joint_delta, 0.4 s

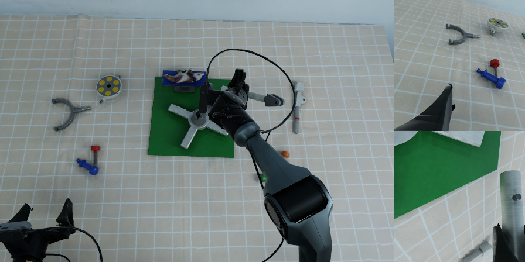R joints 29 120 -94 -45 47 -26, 507 -155 101, 62 -25 -75, 76 -6 65, 18. L joints 1 1 -1 -1 26 -12, 174 302 127, 93 2 -37, 10 -98 19, 100. Camera 32 -47 927, 40 1 -92, 3 -100 0

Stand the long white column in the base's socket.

R569497496412541249482
